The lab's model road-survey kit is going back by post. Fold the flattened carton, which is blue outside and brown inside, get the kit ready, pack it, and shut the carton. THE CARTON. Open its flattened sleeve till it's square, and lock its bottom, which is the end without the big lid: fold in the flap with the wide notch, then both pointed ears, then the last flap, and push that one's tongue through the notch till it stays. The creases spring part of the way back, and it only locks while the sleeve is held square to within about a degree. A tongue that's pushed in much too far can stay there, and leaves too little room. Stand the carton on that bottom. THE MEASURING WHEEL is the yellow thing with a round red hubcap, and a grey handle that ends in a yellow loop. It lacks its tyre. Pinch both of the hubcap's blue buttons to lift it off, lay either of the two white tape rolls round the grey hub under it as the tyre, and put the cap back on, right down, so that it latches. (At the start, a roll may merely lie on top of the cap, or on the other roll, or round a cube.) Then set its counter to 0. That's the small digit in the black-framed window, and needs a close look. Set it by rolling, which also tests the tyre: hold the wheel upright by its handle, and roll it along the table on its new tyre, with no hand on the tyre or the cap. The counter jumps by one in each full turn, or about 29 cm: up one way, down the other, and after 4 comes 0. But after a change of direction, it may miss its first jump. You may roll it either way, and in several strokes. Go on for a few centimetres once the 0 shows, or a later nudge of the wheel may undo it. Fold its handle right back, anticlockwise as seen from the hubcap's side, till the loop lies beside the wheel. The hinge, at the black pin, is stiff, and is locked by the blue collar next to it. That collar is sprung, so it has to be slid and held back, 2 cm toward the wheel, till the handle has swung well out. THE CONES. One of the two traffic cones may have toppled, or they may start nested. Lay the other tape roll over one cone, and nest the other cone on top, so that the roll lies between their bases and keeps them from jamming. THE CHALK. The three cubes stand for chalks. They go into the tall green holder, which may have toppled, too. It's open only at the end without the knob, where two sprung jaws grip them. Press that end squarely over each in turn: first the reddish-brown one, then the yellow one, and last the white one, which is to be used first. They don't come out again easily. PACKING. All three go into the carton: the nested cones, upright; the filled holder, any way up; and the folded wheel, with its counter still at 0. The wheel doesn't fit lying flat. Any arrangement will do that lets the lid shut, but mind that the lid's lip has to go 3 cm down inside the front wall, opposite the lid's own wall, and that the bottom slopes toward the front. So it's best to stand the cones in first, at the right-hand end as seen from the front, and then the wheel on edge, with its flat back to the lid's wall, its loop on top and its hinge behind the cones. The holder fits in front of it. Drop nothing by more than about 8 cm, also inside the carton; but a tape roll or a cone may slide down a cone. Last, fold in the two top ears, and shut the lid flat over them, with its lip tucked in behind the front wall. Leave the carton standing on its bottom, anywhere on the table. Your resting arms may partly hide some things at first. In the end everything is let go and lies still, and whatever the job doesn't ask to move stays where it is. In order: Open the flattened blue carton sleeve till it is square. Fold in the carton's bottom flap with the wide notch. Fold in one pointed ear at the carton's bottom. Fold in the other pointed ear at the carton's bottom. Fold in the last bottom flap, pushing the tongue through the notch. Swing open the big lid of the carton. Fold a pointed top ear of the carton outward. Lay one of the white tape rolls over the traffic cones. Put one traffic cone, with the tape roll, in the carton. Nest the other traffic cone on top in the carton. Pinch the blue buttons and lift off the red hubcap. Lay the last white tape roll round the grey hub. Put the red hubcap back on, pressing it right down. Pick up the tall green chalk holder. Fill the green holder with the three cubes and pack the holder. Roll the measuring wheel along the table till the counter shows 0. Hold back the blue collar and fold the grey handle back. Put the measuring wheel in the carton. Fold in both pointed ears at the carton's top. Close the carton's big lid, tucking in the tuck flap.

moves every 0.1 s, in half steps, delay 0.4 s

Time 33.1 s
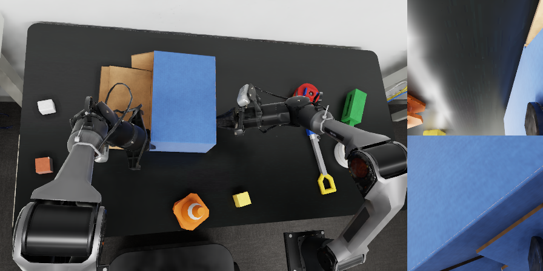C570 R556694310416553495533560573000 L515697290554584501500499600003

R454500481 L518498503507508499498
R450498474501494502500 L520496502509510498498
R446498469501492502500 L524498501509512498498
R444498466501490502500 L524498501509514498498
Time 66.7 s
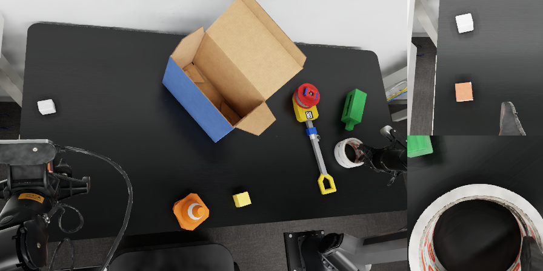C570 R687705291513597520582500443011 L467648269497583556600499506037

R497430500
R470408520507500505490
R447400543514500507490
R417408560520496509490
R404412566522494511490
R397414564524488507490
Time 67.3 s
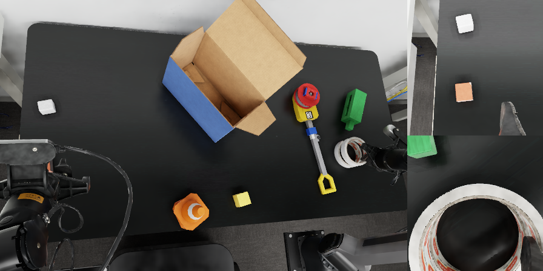C570 R687700291513597520582500443011 L467648269497583556600499506037

R394412561524484504490
R391412556527474496490
R388412550528466490490
R390416539530456480490
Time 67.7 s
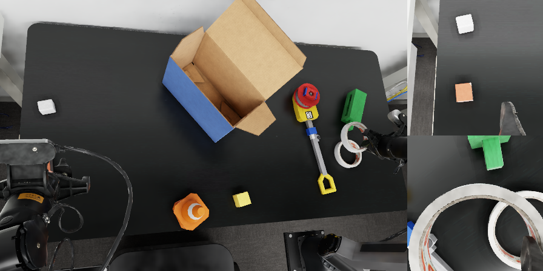C570 R674687301508595529584509447011 L467648269497582557600499506037

R392420529530450473490
R395430508527442467490
R398438493525438464490
R397454466516434466490
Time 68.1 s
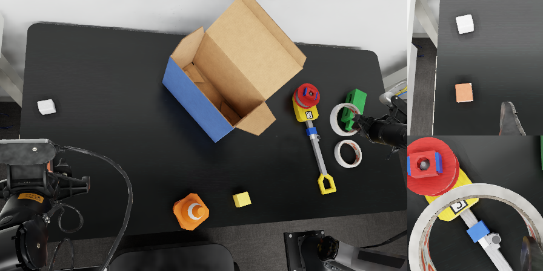C570 R656674310505590543592513462011 L467648269497582557600499506037

R398466444509434467490
R401484420495440475490
R406502401484444480490
R410514390471450487490
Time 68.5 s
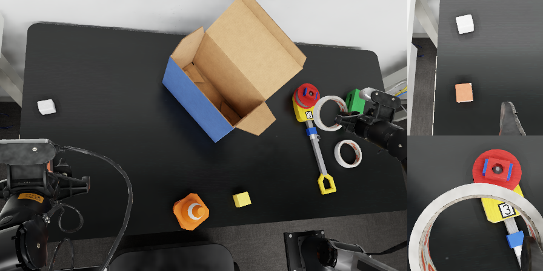C570 R637664311502583556600502494011 L467648269497582557600499506037

R412520386464452491490
R409516391461454493490
R400514396459452495490
R388504413463450496490
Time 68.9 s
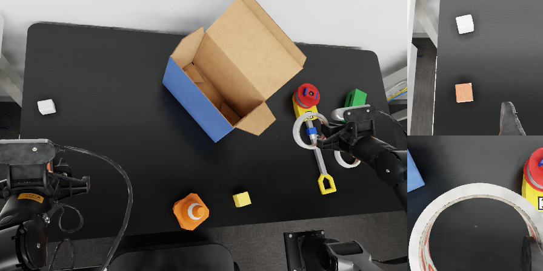C570 R618662297491585552595491531011 L467648269497582557600499506037

R379498428469450497490
R372500442478450495490
R369502450483452495490
R368504456491454495490
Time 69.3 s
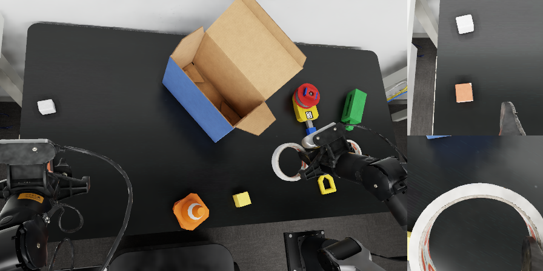C570 R603665283484594531584496555011 L467648269497582557600499506037

R369506457495456497490
R371510453499458498490
R373514449502460499490
R375516445506462501490
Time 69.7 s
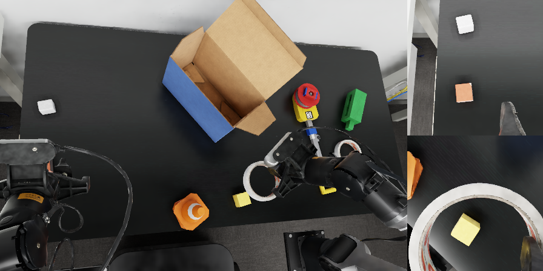C570 R582666274480597514563502577011 L467648269497582557600499506037

R376516444507462502490
R417508465507476502490
R459500487504488502490
R487494503
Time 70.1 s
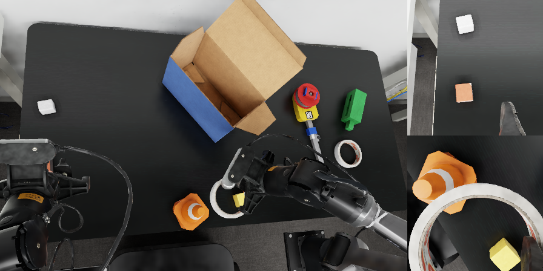C570 R560669265479598507543503590011 L467648269497582557600499506037

R496492508
R498492507
R498494507
R498494507
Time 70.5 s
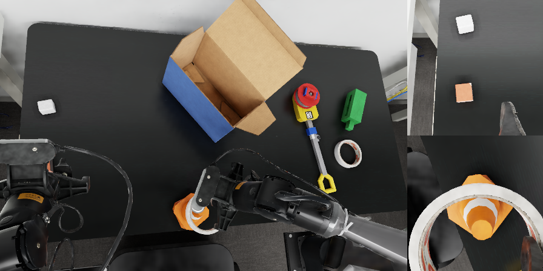C570 R547671258478597505530502595011 L467648269497582557600499506037

R498494507
R498494507
R498492507
R499494506
R501496504
R503498503
R503498503
R503498503
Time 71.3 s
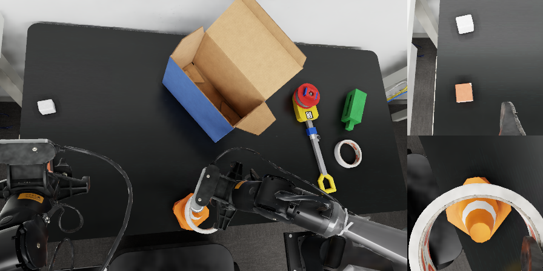C570 R547671258477597506530501596011 L467648269497582557600499506037

R503498503
R503498503
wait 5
R499526498
R497556500502502499490
R497574500
R499578498
R497566497
R497542497
